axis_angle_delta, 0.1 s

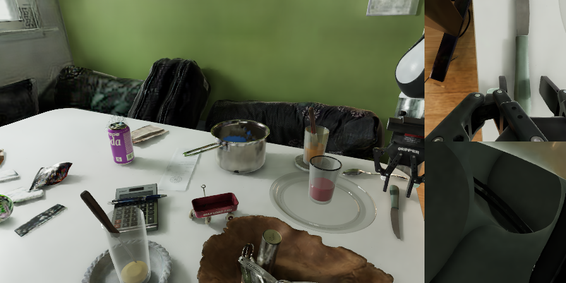R 385 -129 20, -8 26 -96, 94 34 1, 44. Camera 229 557 428, 71 -56 -43, -63 -78 -3

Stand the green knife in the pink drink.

position: 0.0 -0.1 -0.7; rotation: -0.81 0.10 0.58 1.7; gripper: 4.4
